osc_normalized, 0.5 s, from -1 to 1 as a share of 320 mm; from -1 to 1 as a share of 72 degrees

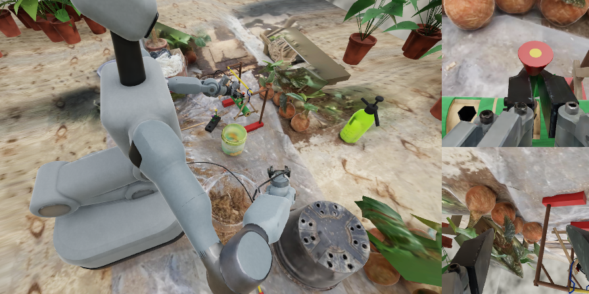R 506 -200 312, 50 62 -60, -86 46 -24, 59. L 602 414 262, 83 9 -54, 11 -99 0, 8. Camera 61 -565 1149, 21 56 -80, 94 -35 0

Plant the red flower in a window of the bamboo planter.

[0.000, 0.000, 0.000, 0.000, 0.000, 0.000, -0.18, -0.003, 0.004, -0.053, 0.003, 0.004, -0.006, 0.45]
